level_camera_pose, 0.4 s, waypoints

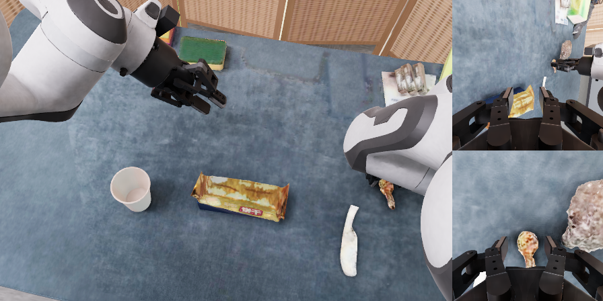R 338 796 336, 0 100 1, 100 0 -5, 50. L -30 621 414, 69 71 -13, 70 -70 -13, 36. Camera 823, 0 89 45, 100 0 0
R584699334500600501600500495050 L493655354569571487570430487036

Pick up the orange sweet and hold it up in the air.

R585701335500600500600500495050 L493655353569571487570430487036
